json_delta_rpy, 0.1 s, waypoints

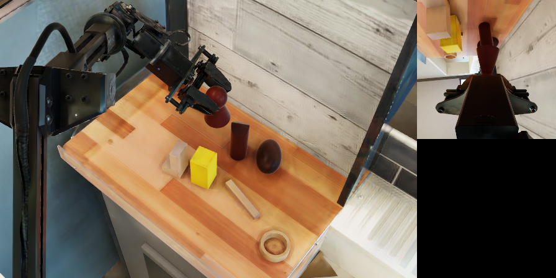R 385 140 127, 27 -77 -58, 96 25 13, 30. Camera 38 -166 672, 43 40 -81, 68 -74 0

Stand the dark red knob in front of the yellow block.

{"arm": {"position": {"x": -44.9, "y": -2.3, "z": 27.4}, "rotation": {"roll": 2.3, "pitch": -1.6, "yaw": 1.6}, "grip": 0.00}}
